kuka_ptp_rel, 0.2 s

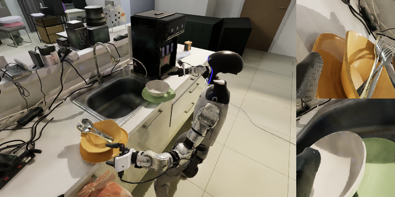R joints 4 -67 -35 4 83 52 26, 316 -305 129, 91 36 -18, 23 -84 -50, 61. L joints -16 28 63 7 -69 60 7, 333 405 102, 97 21 -15, 24 -54 81, 62. Camera 20 682 683, 34 -72 -61, -91 -42 0

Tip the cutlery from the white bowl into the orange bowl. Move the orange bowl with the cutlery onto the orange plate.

R: PTP_REL {A1 0.22, A2 0.20, A3 -0.11, A4 -0.19, A5 -0.10, A6 -0.04, A7 -0.01}
R: GRIP(62.0)
L: PTP_REL {A1 0.11, A2 0.02, A3 -0.04, A4 0.04, A5 -0.03, A6 -0.07, A7 -0.09}
L: GRIP(61.9)
